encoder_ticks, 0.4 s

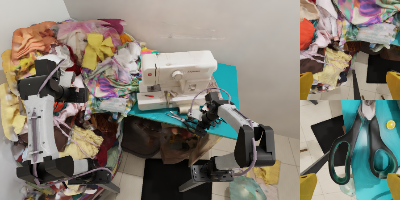R joints 1 83 49 -51 -12 -65, 245 -270 55, 8 21 -97, 92 -39 -1, 88. L joints 12 76 97 -83 6 11, 275 351 303, 48 0 -88, 0 -100 0, 94. Camera -140 27 888, 56 -2 -83, -2 -100 2
2060,2992,2606,1466,1916,1305,88,2182,2918,3153,1103,2116,2169,94

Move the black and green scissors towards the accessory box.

2077,3011,2570,1526,1918,1331,89,2182,2918,3153,1103,2116,2169,94
